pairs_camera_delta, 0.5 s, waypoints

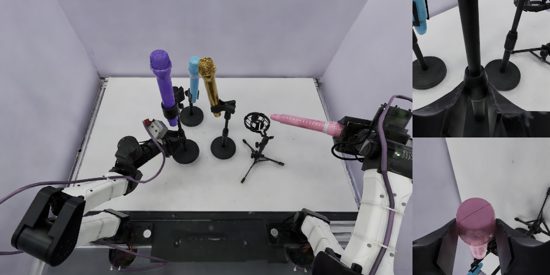R 398 -20 651, 35 -19 92, -14 96 26, 45. L -91 -7 789, 76 -55 35, 65 62 -44, 25. Camera 858, 0 -52 -86

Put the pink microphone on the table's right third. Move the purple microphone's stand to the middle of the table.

R: position x=+67 y=+116 z=+79 rotation rx=-7.4 ry=-5.3 rz=+45.3 grip=-45 | L: position x=+74 y=+89 z=-56 rotation rx=+4.8 ry=+20.8 rz=+34.9 grip=-25
